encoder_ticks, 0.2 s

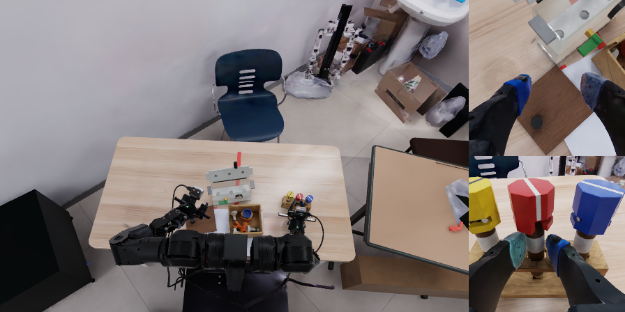R joints 8 23 -38 30 51 -3 55, 325 -266 70, 99 -13 -10, -13 -99 0, 19. L joints -7 -71 49 114 -58 15 15, 267 167 164, 63 -33 -70, -46 -89 0, 45. Camera -176 15 1324, 50 2 -86, 4 -100 1
2144,2311,1621,2393,2624,2017,2671,19,1972,1238,2611,3351,1383,2215,2218,45

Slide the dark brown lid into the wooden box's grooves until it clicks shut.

2144,2311,1621,2392,2624,2019,2671,29,2009,1221,2628,3313,1393,2183,2164,47
